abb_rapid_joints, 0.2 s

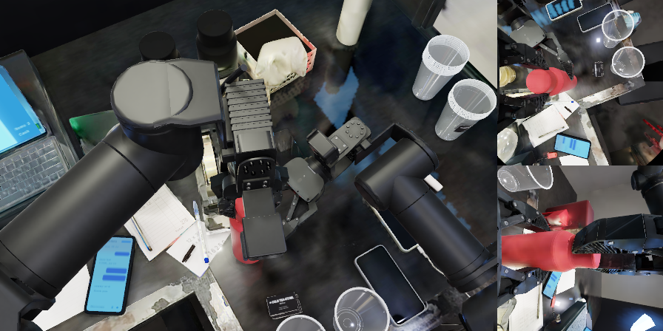R joints -41 -26 31 -77 -23 8 93, 444 -9 168, -36 89 -27, 93 37 0, 60. L joints -110 12 -98 -71 14 -42 -90, 450 -19 256, 0 1 -100, 15 99 1, 46. Camera 222 50 889, 42 -13 -90, -29 -96 0
T_ROB_R: MoveAbsJ [-41.2,-26.0,30.8,-76.9,-23.4,8.1,92.8], vmax, fine, tool0;
T_ROB_R: g_MoveTo 59.8;
T_ROB_L: MoveAbsJ [-109.6,12.5,-98.3,-70.9,13.8,-42.1,-89.8], vmax, fine, tool0;
T_ROB_L: g_MoveTo 46.0;

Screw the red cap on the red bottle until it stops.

T_ROB_R: MoveAbsJ [-41.1,-26.2,30.8,-77.2,-23.5,8.4,92.3], vmax, fine, tool0;
T_ROB_R: g_MoveTo 45.5;
T_ROB_L: MoveAbsJ [-109.4,11.8,-98.1,-68.8,13.9,-46.6,-90.2], vmax, fine, tool0;
T_ROB_L: g_MoveTo 32.6;
